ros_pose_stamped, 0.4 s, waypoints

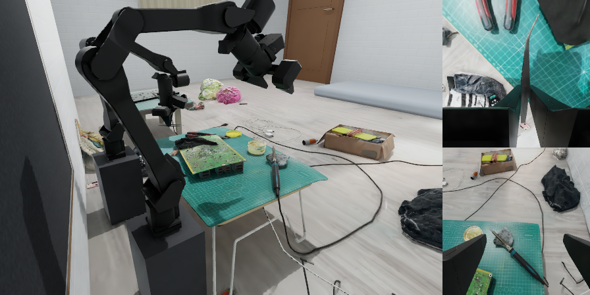R 348 -225 284, 77 1 -64, 1 -100 0, 86. L 238 264 72, 2 1 -100, -69 -72 -2, 6. Camera -150 -678 400, 53 75 -40, 82 -57 0
right_pose: {position: {x: 0.3482, y: -0.2249, z: 0.2840}, orientation: {x: -0.906, y: -0.004, z: -0.424, w: 0.004}}
right_gripper: {position: 0.0860}
left_pose: {position: {x: 0.2384, y: 0.2642, z: 0.0723}, orientation: {x: -0.927, y: 0.374, z: -0.006, w: 0.007}}
left_gripper: {position: 0.0064}

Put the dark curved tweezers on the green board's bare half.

right_pose: {position: {x: 0.3481, y: -0.2247, z: 0.2839}, orientation: {x: -0.906, y: -0.004, z: -0.423, w: 0.004}}
left_pose: {position: {x: 0.2895, y: 0.1136, z: 0.0765}, orientation: {x: -0.931, y: 0.365, z: -0.027, w: -0.006}}
left_gripper: {position: 0.0000}
